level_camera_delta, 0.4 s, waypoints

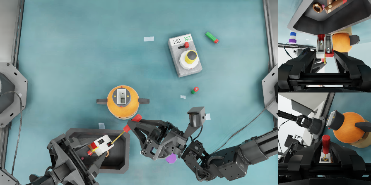R 2 635 50, -83 19 52, 40 86 32, 15. L -100 652 -15, 61 65 46, -60 0 80, 37. Camera 781, 2 98 20, 100 -2 0

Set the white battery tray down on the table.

R508488506499500502485 L500500500500500500463
